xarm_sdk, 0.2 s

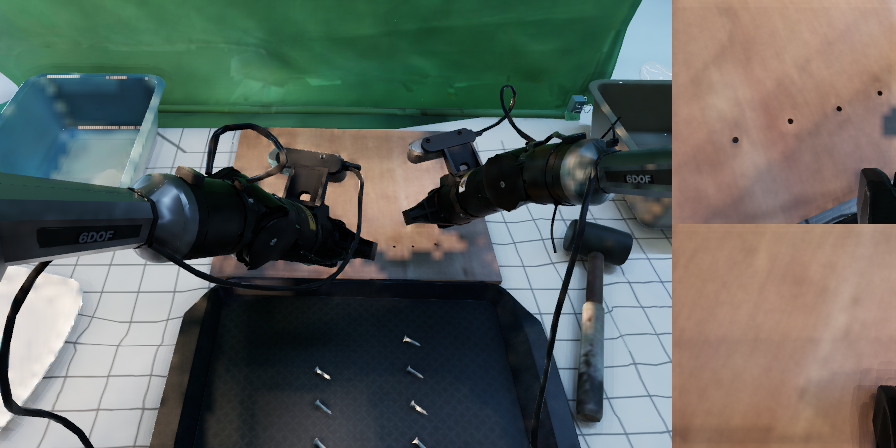R 483 -115 30, 55 19 -82, 35 -94 2, 0. L 381 34 77, 53 -34 -78, -37 -92 15, 6. Camera 0 47 531, 67 -3 -74, -1 -100 3
right.set_servo_cartesian([483.3, -114.6, 29.5, 178.9, -35.3, 21.3])
right.set_gripper_position(0)
left.set_servo_cartesian([381.1, 33.8, 76.8, 169.2, -37.9, -15.5])
left.set_gripper_position(52)

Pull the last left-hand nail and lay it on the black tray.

left.set_servo_cartesian([347.0, 41.4, 70.0, 162.0, -19.4, 11.3])
left.set_gripper_position(33)
